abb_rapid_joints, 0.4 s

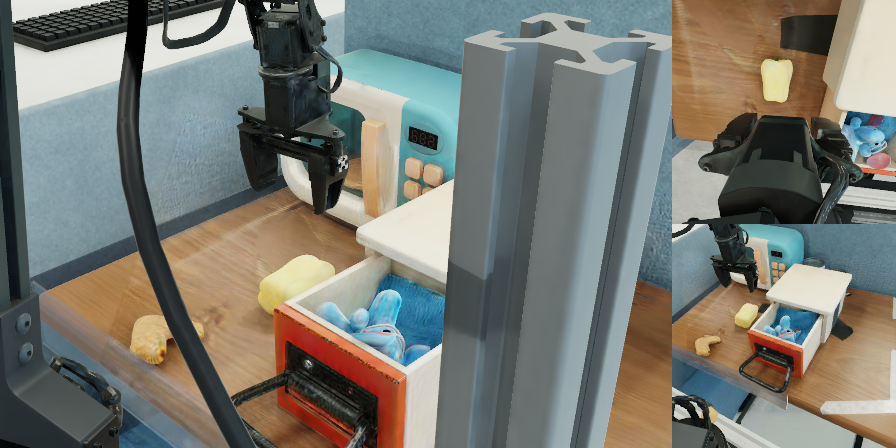R joints 26 7 14 -5 64 18, 288 129 124, -1 2 -100, 15 -99 -2, 50. Camera -95 -305 403, 62 62 -47, 71 -71 0
MoveAbsJ [25.9,7.4,14.2,-4.6,64.1,17.9], vmax, fine, tool0;
g_MoveTo 50.4;

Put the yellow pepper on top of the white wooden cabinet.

MoveAbsJ [27.8,13.7,13.1,-6.2,60.0,25.6], vmax, fine, tool0;
